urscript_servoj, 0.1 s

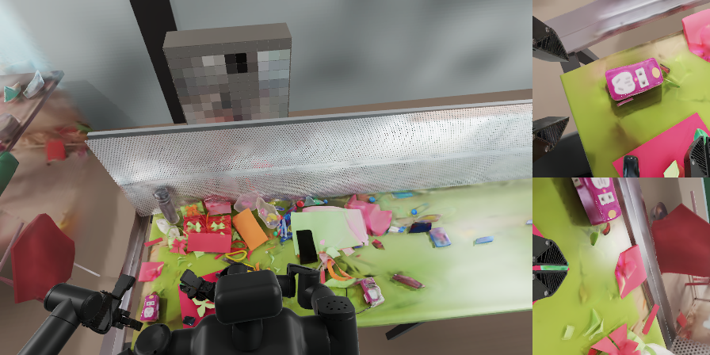R joints -42 -3 81 -97 -57 41 -32, 311 304 53, 36 71 -61, 89 -46 0, 6. L joints 103 59 102 -140 95 79 3, 144 454 149, 3 -1 -100, -30 -95 0, 65. Camera -117 -53 1264, 63 -2 -77, -7 -100 -3
servoj([-0.7331, -0.0558, 1.4195, -1.6920, -0.9897, 0.7132, -0.5532]) # right
rq_move(240) # right
servoj([1.8054, 1.0252, 1.7750, -2.4356, 1.6650, 1.3828, 0.0490]) # left
rq_move(101) # left

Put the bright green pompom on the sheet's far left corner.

servoj([-0.7254, -0.0487, 1.4319, -1.6666, -0.9719, 0.6934, -0.5423]) # right
rq_move(243) # right
rq_move(100) # left
